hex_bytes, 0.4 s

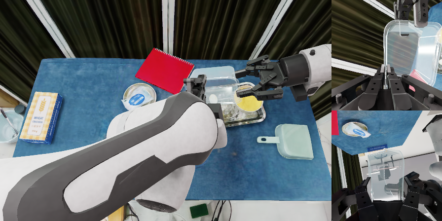R 200 509 297, -93 35 -8, 1 -20 -98, 55. L 91 484 288, 33 30 90, 31 86 -40, 3. Camera 842, 0 92 39, 100 0 0

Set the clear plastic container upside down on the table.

80380A7F7800800800D3C80B8047FC7FB804807B8D
